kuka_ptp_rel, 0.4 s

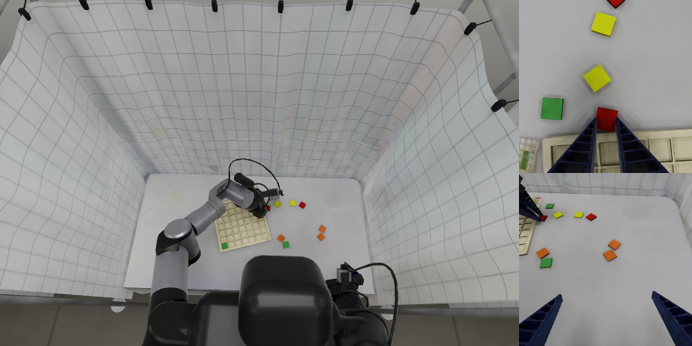R joints 57 -30 9 -141 -13 16 -86, 209 -248 107, 82 14 -56, 15 -99 -2, 103. L joints -65 24 -63 -52 82 51 134, 461 -4 12, 11 -45 -88, -97 -23 0, 24. Camera 58 14 1244, 42 1 -91, 2 -100 0

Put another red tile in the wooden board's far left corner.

R: PTP_REL {A1 2.59, A2 -1.02, A3 -1.95, A4 -5.33, A5 -0.67, A6 2.72, A7 0.91}
R: GRIP(48.3)
L: PTP_REL {A1 0.04, A2 5.21, A3 -0.13, A4 -8.66, A5 -1.27, A6 1.77, A7 -5.64}
L: GRIP(13.0)
